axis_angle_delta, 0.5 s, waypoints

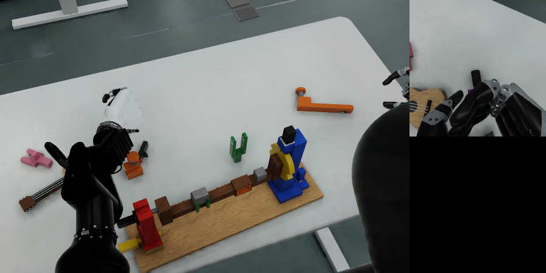R 442 -318 204, 43 90 -7, 89 -41 20, 39, tips -46 119 180, -50 180 197, -52 124 145, -72 130 134, -91 136 124. L 629 218 58, 40 29 -87, 55 -84 -3, 46, tips 51 105 186, 54 186 196, 55 125 144, 76 130 135, 96 133 126. Camera -14 172 858, 56 -15 -82, -26 -97 0

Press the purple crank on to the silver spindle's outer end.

right gripper: 4.3; thumb: 0.0 0.0 0.0; index: 0.0 -0.1 0.0
left position: 0.1 0.0 -0.2; rotation: 0.80 0.45 -0.39 0.3; gripper: 4.8; thumb: 0.0 0.0 0.0; index: 0.0 -0.1 0.0
